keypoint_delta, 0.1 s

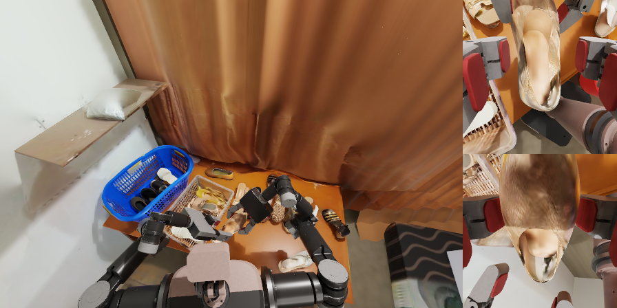R -17 1043 424, -51 85 -10, 59 27 -76, 65. L -76 978 372, 47 86 21, 57 -11 -81, 83. Camera 1268, -3 74 67, 100 4 0

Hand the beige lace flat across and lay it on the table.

R500500500529513462471487538 L499498501505497497500498504
